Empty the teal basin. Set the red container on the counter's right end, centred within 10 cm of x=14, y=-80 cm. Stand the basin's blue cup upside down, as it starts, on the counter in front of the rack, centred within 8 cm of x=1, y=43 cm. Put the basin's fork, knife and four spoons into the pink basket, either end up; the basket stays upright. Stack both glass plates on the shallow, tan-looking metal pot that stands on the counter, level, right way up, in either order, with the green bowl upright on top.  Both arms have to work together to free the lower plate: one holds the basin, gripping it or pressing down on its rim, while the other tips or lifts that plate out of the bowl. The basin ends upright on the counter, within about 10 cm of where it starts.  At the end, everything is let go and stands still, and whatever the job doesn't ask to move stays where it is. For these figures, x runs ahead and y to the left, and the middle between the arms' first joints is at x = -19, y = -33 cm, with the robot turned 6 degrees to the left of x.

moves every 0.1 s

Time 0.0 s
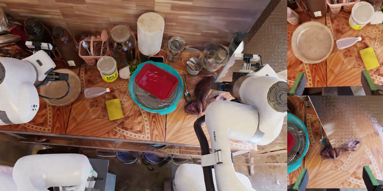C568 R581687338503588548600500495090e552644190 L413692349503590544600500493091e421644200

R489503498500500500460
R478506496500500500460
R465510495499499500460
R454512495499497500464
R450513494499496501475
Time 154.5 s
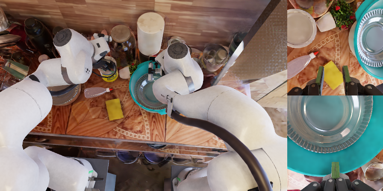C568 R537739366509599513500487599000e562618257 L461724374529594519592478468035e417618255

R514515487491508503500 L527525496487493506500
R514516487490508504500 L531528494486493506500
R512514488491506503500 L525523496488495505500
R510512489492504502500 L524523497489495505500
R508510489492503501500 L520521497490495505500
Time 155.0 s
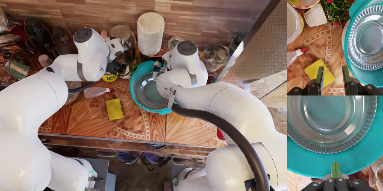C568 R540743365502600506512494599000e562618260 L473732372524597509595478477035e423618265

R507509489493502500500 L518520496490495505500
R506508489493502500500 L517518496491496504500
R506507489494501500500 L514516497492497504500
R505506489494501500500 L509512498494497504500
R505505489495500499500 L507510498494498504500
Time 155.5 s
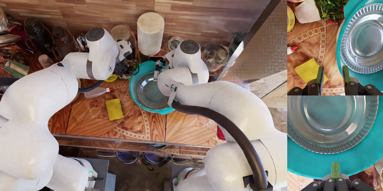C568 R541744364500600504515496599000e562618261 L479736371522597503596479482035e426619271

R504505489495499499500 L506509498495498503500
R504505490495499498500 L506509498495498503500
R504505489495499498500 L506509497495498503500
R503504492496499499500 L506510497494498503500
R502502495 L505509497495498503500
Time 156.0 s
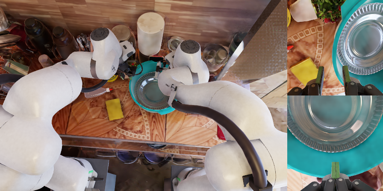C568 R542745362501600500514500599000e562619261 L482738371521598501596479484035e427619273

R501501498 L503507498495498503500
L501505498496499503500
L499504498496499503500
L498503498497499503500
L498503498497499503500
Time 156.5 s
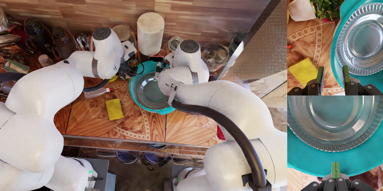C568 R543745362502600499514500599000e561619261 L483739371521598499597479485035e428619275

L498503498497499502500
L499503499498500502500
L498503500
L498502501
L498501501
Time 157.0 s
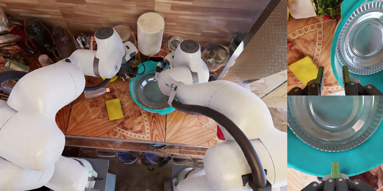C568 R543745362502600499514500599000e561619261 L483740370519598497597481486035e429620276

L498500501
L498499501
hold
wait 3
L503510498
L506521498
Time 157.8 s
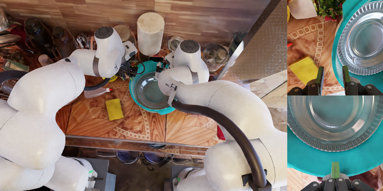C568 R543745362502600499514500599000e561619261 L482740370519598497597481486035e429620276

L508531498
L509538499
L509538499
L508535499
L507523500
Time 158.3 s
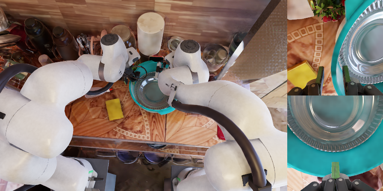C568 R543745362502600499514500599000e561619262 L484752370517599496597483485035e432622283

L505513500501499498500
R500510500 L504505500501499497500
R501520501 L504501500502499497500
R502531501 L505500501502499497465
R503540502 L504501501502499497465
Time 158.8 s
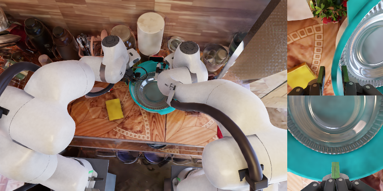C568 R542748362501600499514501599000e561619263 L485754370517598496597483486031e433622284

R504541502 L503501499501499498469
R505539502 L502502498501500499478
R504531502 L501502497501500499488
R503524502 L499502497500501500494
R502519501 L498502496500501500494
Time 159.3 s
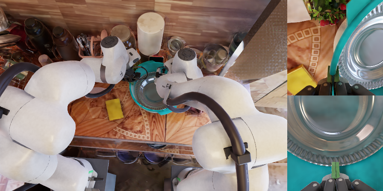C568 R543761362502600498515502599000e556621273 L486754371520598498597480487005e433622284

R502516501 L498502496500501501495
R502516500 L498502496
R501516500 L498502496
R501516500 L498502496
R500517499 L498502497
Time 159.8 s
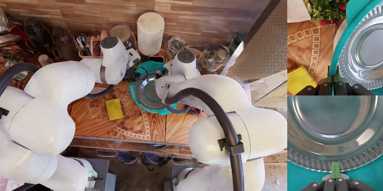C568 R543765363502600498515501599000e555622276 L486754371520598498597480487005e433622284

R499518499 L498502497
R498521498 L498502497
R499519497 L498502497
R499522496 L498502497
R500523495 L498502497
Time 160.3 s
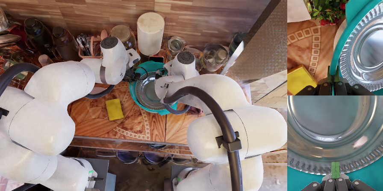C568 R543767364501600500515500599000e554623278 L486754370520598498597480487005e433622284

R500525495 L498502498
R500526495 L498502498
R500528494 L498502498
R500529494 L499502498
R501526494 L499502498
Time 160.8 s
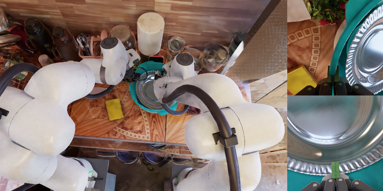C568 R542769364500600500515499599000e553624280 L486754370519598498597480486005e433622284

R502523494 L499501498
R500500500500500500500 L500500500500500500494
hold
hold
hold
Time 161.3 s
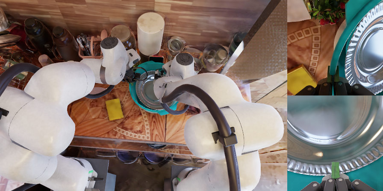C568 R541769365500600501515499599000e553624280 L486754370519598498597481486005e433622284

R500501498
R500501497
R499502495
R498503492
R497506490
R496508489499499499500
R495511489499498499500
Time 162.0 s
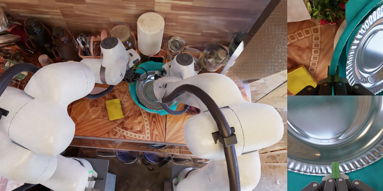C568 R541769364500600501515499599000e553624280 L486754370519598498597481486005e433622284

R494513489499497499500
R494514489499497499500
R494516489499497498500
R495518489499496498500
R496518490499496498500
